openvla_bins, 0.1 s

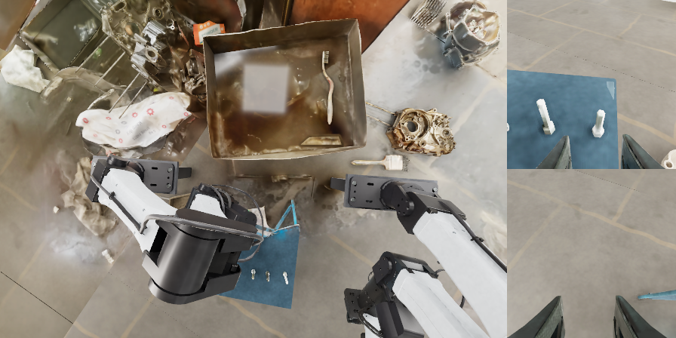R 270 391 581, -7 80 60, -99 -11 3, 34. L -87 258 632, -5 94 33, -100 -5 -1, 34. Camera 933, -3 0 -100

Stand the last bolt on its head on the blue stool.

128 128 128 128 128 128 90 126 122 115 126 133 123 90
